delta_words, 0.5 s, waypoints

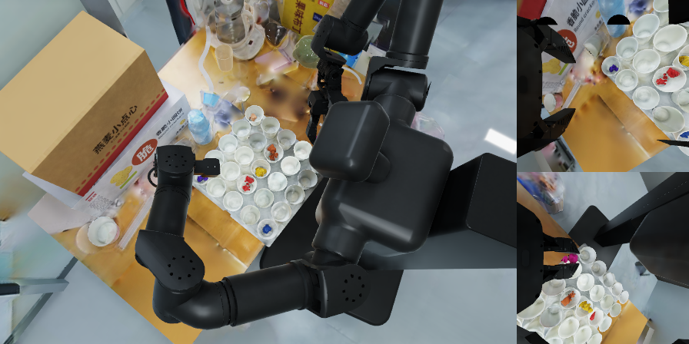R 202 1057 423, 2 86 -51, -99 -6 -15, 25. L -264 1030 244, -31 95 -3, 11 0 -99, 108. Camera 1184, 0 96 28, 100 0 0

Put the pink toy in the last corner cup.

R right 13 down 9 near 57 tipnear 14 cw 9 tipright 3 close 25 L right 0 tipaway 0
